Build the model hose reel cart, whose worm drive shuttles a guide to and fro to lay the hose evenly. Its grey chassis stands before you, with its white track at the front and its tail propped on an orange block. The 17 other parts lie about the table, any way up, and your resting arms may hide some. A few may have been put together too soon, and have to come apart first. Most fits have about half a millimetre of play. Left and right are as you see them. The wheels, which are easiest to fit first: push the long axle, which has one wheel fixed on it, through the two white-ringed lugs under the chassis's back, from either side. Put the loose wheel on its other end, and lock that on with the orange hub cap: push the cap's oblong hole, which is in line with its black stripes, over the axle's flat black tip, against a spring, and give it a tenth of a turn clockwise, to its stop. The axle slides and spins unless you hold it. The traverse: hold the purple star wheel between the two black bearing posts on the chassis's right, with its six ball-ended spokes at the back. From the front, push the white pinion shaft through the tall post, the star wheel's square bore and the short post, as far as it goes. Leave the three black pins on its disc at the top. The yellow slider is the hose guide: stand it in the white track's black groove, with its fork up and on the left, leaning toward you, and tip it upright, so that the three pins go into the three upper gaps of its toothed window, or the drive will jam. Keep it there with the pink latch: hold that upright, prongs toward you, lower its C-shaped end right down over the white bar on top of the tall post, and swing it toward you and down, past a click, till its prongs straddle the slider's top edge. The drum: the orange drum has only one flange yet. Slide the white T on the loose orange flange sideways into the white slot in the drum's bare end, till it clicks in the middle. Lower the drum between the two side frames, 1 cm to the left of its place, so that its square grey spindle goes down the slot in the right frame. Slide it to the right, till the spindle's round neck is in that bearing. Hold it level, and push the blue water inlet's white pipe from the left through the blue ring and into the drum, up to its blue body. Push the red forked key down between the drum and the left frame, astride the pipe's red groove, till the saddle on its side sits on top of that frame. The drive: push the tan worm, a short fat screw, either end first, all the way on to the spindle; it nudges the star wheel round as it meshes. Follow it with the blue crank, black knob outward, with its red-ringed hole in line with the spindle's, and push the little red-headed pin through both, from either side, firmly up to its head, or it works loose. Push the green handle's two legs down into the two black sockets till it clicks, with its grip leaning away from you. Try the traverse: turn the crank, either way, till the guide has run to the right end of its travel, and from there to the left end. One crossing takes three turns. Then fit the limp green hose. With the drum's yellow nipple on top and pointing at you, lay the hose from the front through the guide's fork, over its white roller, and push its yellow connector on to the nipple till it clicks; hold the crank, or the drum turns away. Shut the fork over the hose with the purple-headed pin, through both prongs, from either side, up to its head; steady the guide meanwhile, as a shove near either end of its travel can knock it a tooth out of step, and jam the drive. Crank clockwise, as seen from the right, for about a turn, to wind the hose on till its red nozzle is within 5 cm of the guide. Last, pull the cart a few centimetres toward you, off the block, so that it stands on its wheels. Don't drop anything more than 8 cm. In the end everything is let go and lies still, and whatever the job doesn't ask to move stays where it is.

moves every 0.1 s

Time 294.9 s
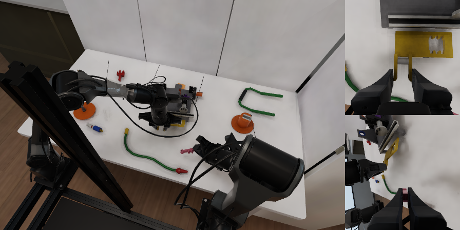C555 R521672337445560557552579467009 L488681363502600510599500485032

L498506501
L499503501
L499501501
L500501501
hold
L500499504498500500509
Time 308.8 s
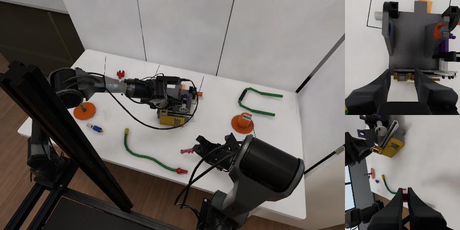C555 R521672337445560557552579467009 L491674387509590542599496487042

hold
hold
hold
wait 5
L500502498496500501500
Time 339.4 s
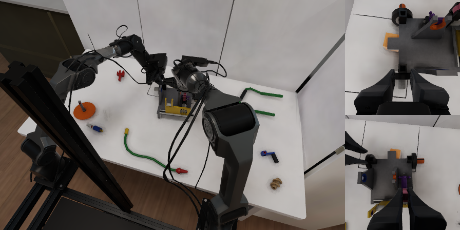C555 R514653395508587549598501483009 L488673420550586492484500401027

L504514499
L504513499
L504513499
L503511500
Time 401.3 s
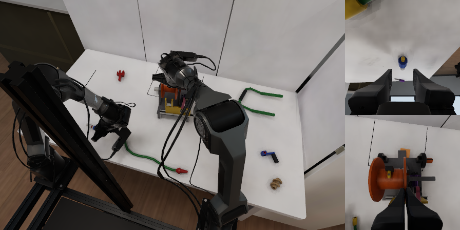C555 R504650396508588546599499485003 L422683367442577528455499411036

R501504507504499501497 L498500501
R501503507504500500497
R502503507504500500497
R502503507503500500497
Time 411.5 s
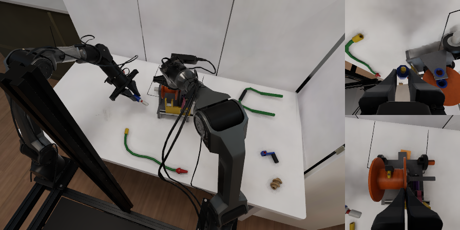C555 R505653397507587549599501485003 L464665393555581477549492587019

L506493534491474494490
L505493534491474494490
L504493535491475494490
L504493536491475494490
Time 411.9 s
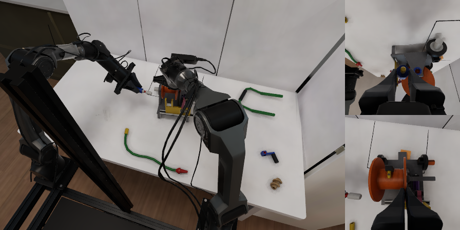C555 R505653397507587549599501485003 L466662402564575484525499597019

L502496527494482495490
L504506519497489497490
L506513514499495498490
L508516512500497499490
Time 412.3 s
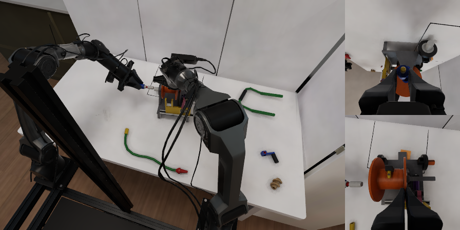C555 R505653397507587549599501485003 L467663406568572487515503599019

L508515511
L508513509
L507511509502498499490
L506510508502498499490
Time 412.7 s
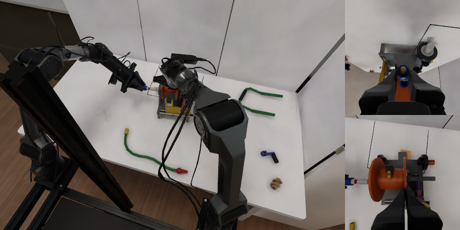C555 R505653397507587549599501485003 L469666407569571487515504599019

L506510508
L506510508
L505508508
L503506507
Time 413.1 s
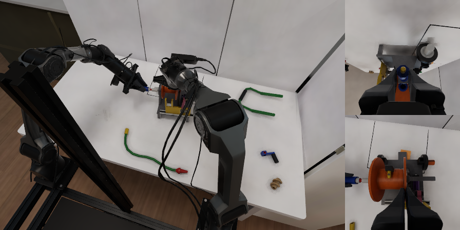C555 R505653397507587549599501485003 L471668408569571487516503599019

L501504507
L501504506
L500504506
L500504506
L500503505
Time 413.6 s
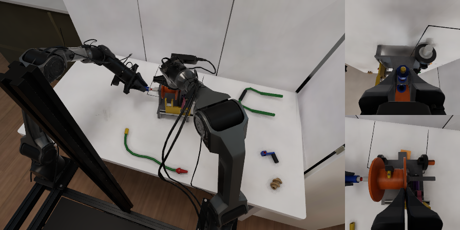C555 R505653397507587549599501485003 L471669408569571488515502599019

L500501503
hold
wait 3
R497501500
R494501500501499500497
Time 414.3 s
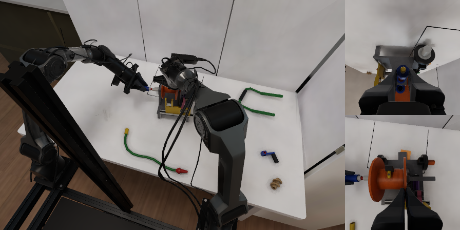C555 R505653398507587549599501484003 L471669409569571489514502599019

R491501501
R492502501
R493502500
R494503500
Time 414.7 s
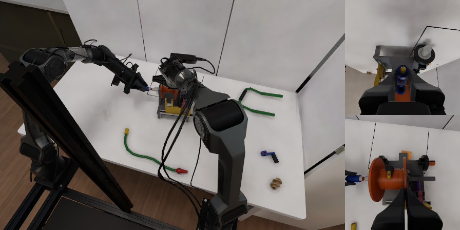C555 R504652398507587550599501484003 L471669409569571489514502599019

R495503500
R495503500
R496505500
R497508501
R498510501
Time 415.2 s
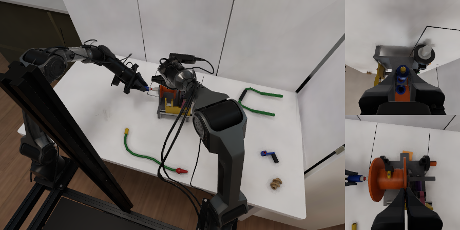C555 R503652398507586550599501485003 L471669409569571489514502599019

R499512500
R500514499
R501515498499500500497
R501512498
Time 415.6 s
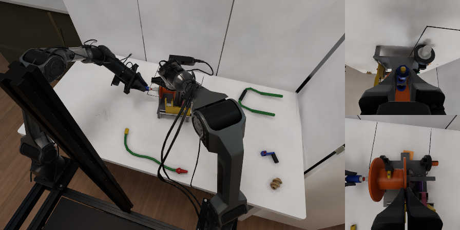C555 R503655398506586551599502485003 L471669409569571489514502599019

R500500500
R500500500
hold
hold
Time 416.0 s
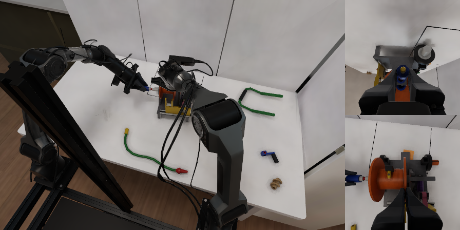C555 R503655398506586550599502485003 L471669409569571489514502599019

hold
R501504500500500500497
R501506500
R501509500
R501511500
R501511500
R501512500
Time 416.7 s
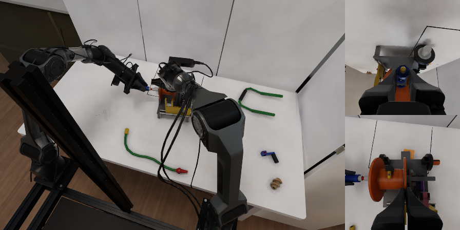C555 R502656398506586551599502485003 L471669409569571489514502599019

R502513500
R501512500
R501510500
R502507500
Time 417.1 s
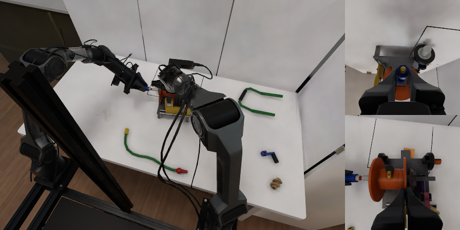C555 R502659398506586551599502485003 L471669409569571489514502599019

R502505500
R502505500
R501505500
R501504500
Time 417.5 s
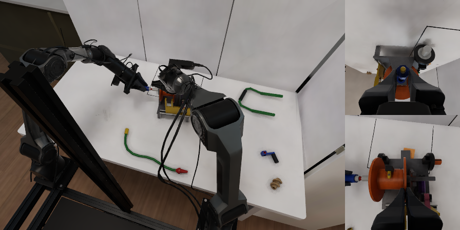C555 R502659398506586551599502485003 L471669409569571489514502599019

R501503499
R501503499
R501502500
R501502500
R501502500
hold
hold
R500500500
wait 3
R502498499
R503496499498500500497
R503496499
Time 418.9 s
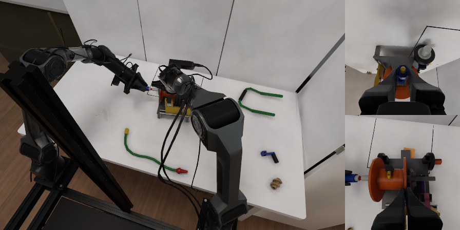C555 R503659398506586551599502486003 L471669409569571489514502599019

R503496499
R505497498
R508497498
R510497498
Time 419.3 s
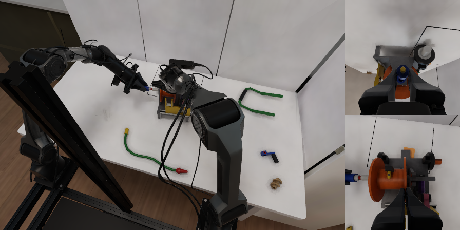C555 R503659398505586550599502486003 L471669409569571489514502599020

R513497497
R511497497
R508497498
R508497498
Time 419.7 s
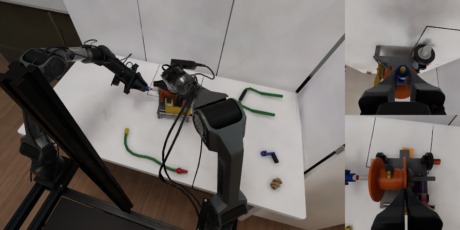C555 R504659398505586550599502486003 L471669409569571489514502599020

R508497498
R508497498
R508497498
R500500500500500500497
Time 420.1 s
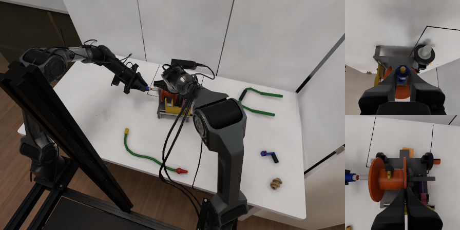C555 R504659398504587550599503486003 L471669409569571489514502599020

R500500500
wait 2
R498500500
R495500499500500499497
R494499499500501499497
R493498499
R493498500
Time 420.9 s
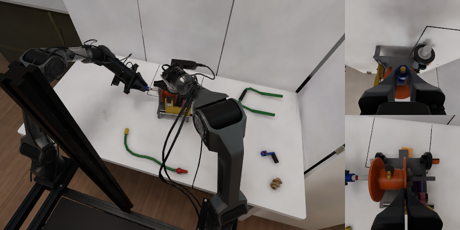C555 R505659398506587550599502485004 L471669409569571489514502599020

R493499500
R491499500
R491498500
R491498500
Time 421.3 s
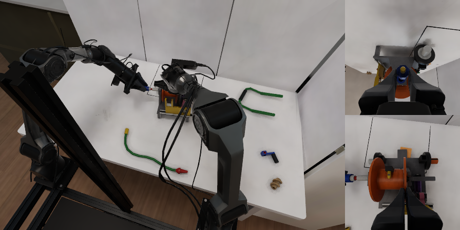C555 R505659398507587549599501485004 L471669409569571489514502599020

R492499500
R493499500
R495499500
R497499500
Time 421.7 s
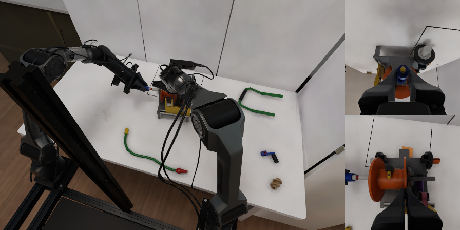C555 R504659398507587549599501485004 L471669409569571489514502599020

R498498501
R499498501
R499498501
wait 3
R500499501500501500497
R503498501
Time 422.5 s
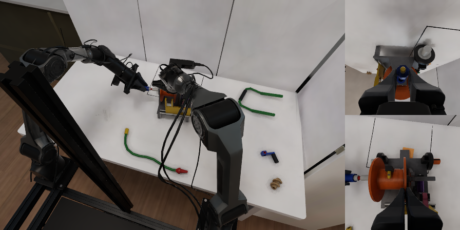C555 R503659398506586550599501485004 L471669409569571489514502599020

R506499500
R507499499
R508499499
R510499498
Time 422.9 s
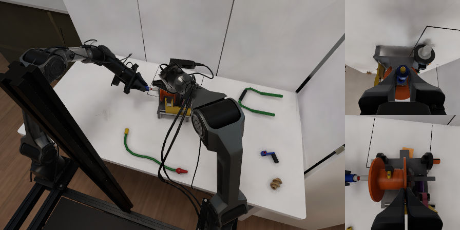C555 R503659398506587550599502485004 L471669409569571489514502599020

R512499498
R509499498
R508499499
R508499499
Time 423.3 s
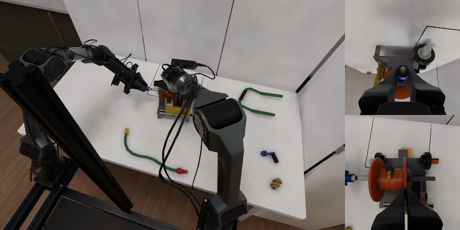C555 R505659398506587550599502485004 L471669409569571489514502599020

R507499499
R506498499
R505498499
R504499500
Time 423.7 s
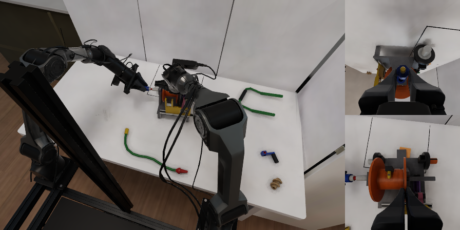C555 R506659398506587549599502485004 L471669409569571489514502599020

R502499500
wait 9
L502499499501501499490
L504497497
L505496496501502499490
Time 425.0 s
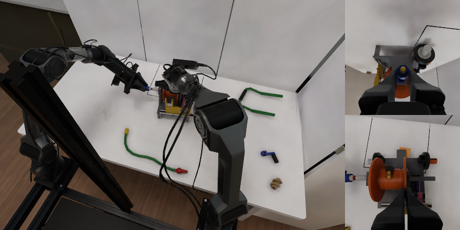C555 R506659398506587549599502485004 L471669409570571489514502599020

L504497497
L503497497
L502497498
L502497498
L505497497
L508498497
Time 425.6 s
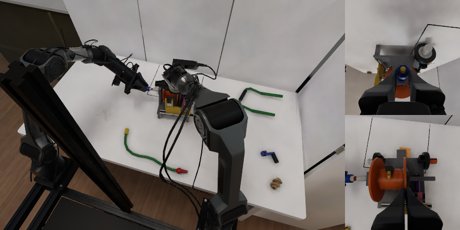C555 R506659398506587549599502485004 L472669409570571489515501599020

L510498497
L510498498
L508499499
L508500499
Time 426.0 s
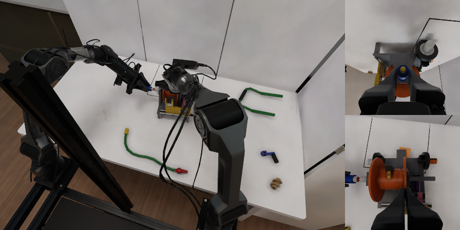C555 R506659398506587549599502485004 L474668408570571489516500599020

L510500499
L510500499
L510500499
L510500499
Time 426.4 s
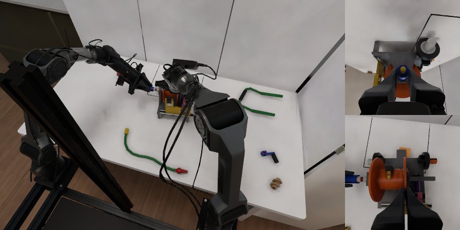C555 R506659398506587549599502485004 L476668408570571488516500599020

L510501499
L511501499
L511500499
L510500499
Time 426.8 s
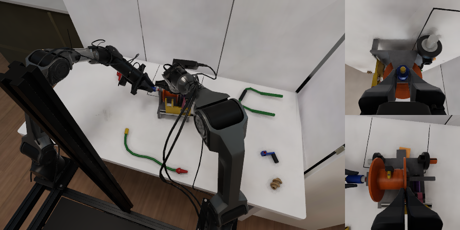C555 R506659398506587549599502485004 L479668407570571488516500599020

L510500499
L510501499
L510501499
L510501499
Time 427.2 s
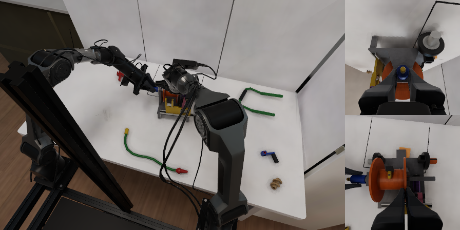C555 R506659398506587549599502485004 L482668407570571488516500599020

L511501499
L511500499
L508501499
L505501500
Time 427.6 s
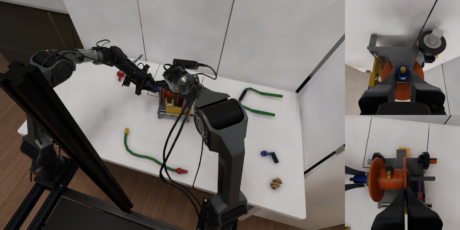C555 R506659397507587549599501484004 L483668407570571488516501599020

L504501500
L504501500
L504501500
L504500500
L503500499
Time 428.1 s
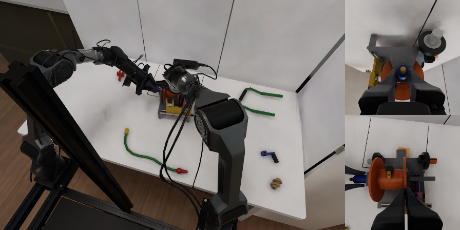C555 R507659397507587549599501484004 L484668407570571488516501599020

L502500499
R498500500
R498499500 L500500500
R498499500
R498500500
R498500500
R498500500500500501517 L500500501500500500517
R498499500500500501517 L500500501500500500517
R499500500500500501512 L500500500500500500514
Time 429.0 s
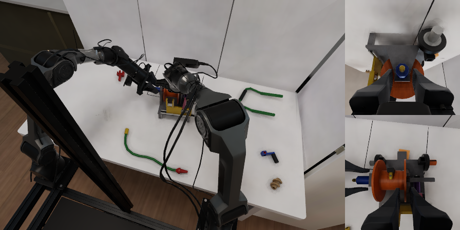C555 R507657398506586551599502484019 L485668407570570489516500599035

R499505499 L497502501
R500507498 L495503501
R500507498 L495503501
R500507498 L496503501
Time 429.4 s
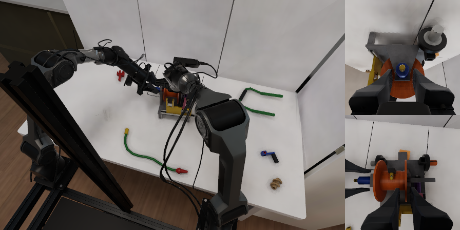C555 R506657398506586551599503484019 L485668407570570489516500599035

R500506499 L496502501
R501505499 L497502500
R500488498 L486491501
R499472498 L476480503
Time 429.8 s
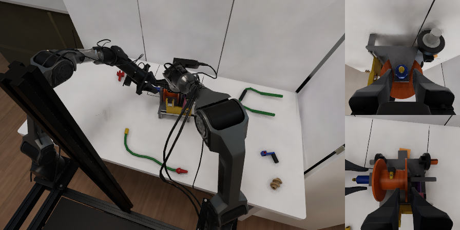C555 R506657398506587549599502484019 L483667407570570489515501599035

R499459498 L470474504502501501500
R500451498 L469472505505503502500
R509453499500501500510 L474483505512506505500
R518458500499503501510 L478493504516509508500
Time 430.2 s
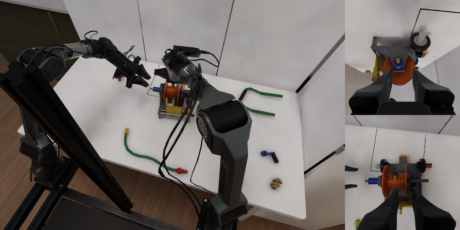C555 R506643398506587550599502484026 L474661410568573492516495599035

R530475497498510503505 L481498505520511510500
R542490494497516506500 L482499509521512511500
R534498494497514505500 L487498508517509508500
R535502492497517506500 L488497508517509507500
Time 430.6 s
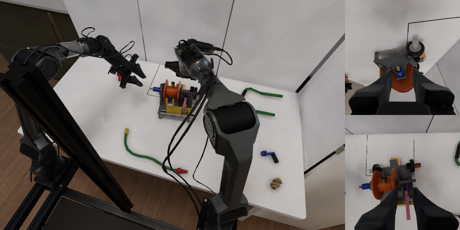C555 R517640398508588547596506472028 L468661412560580499528480594035

R537503489497519507500 L487495509519510508500
R529502490498515506500 L491495507515508506500
R532502489498517506500 L491495509516509507500
R535503487497519507500 L490496511518510508500
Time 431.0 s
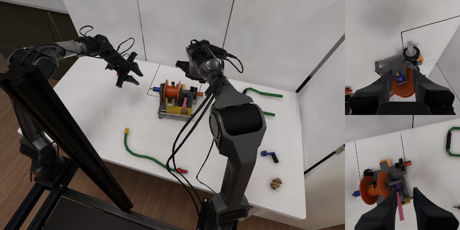C555 R526641395510590543589511456028 L464661415555584506537469588035

R541504484497523508500 L490500515522512508500
R544504482497524509500 L491502518524512508500
R542504480497524509500 L494507521525512508500
R540504479497524509500 L496511522526511507500
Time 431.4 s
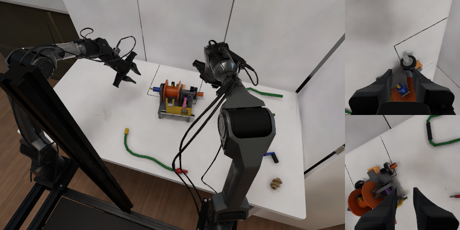C555 R540643390512592537573517434028 L461665420549585520549454574035

R538504478497524509500 L497513523526511508500
R537504477498524509500 L496515523526510509500
R536504476498525509500 L495514522525510510500
R534504475498525509500 L493515521524510511500
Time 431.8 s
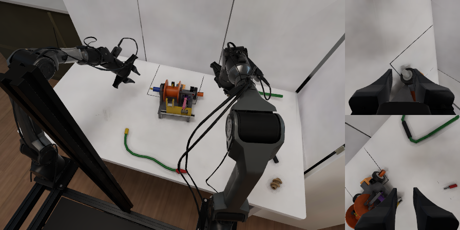C555 R552645384512594532552522418028 L458670427545582537560442556035

R533504474498525509500 L491514519524510513496
R531504473498524509500 L490513518524509514500
R529504472498524509500 L489511517523509515500
R528504472499524509500 L488510516522509516500
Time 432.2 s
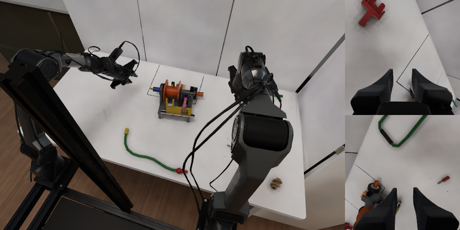C555 R560646377511595528530524408028 L454675431538578550570441540032

R526504471499524508500 L487508514521509516500
R525504471499525508500 L487506513521508517500
R523503471499525508500 L486504512520507519500
R522503471499525509500 L483503511520506520500
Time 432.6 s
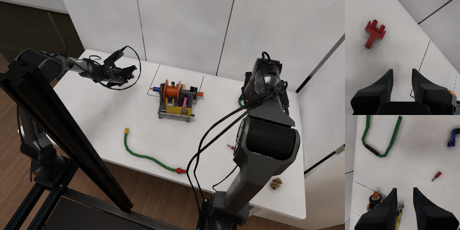C555 R570648368510596525499525403028 L448679435528571564584449519032

R520503470499524509505 L481502509519506521500
R519504469499524509500 L482501507518506520500
R517504469499524509500 L483499506517507521500
R516503469500525509500 L484498505517507522500
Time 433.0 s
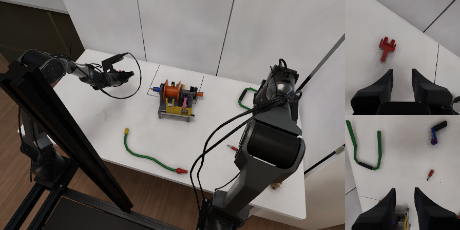C555 R576649359507597523472524407033 L440681437517564575594466508032

R514503469500525509500 L484496504516507522500
R513503470500525509500 L484495503516506522500
R511503470500524508500 L482506506515507522494
R510504471500524508500 L481518510515509522494
